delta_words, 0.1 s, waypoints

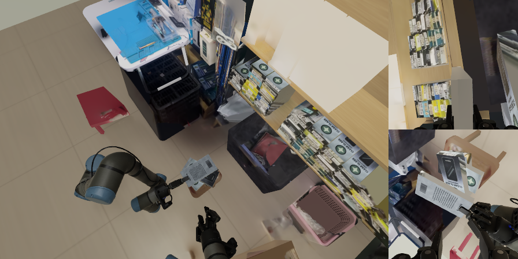R 40 988 93, -16 64 75, -53 59 -62, 46. L -41 1158 283, 89 -21 40, 12 96 25, 21. Camera 1462, 0 90 45, 100 0 0

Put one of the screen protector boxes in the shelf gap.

R left 5 up 1 away 5 tipnear 1 tipleft 3 open 1 L left 7 up 3 tipaway 4 cw 2 tipright 1 close 21
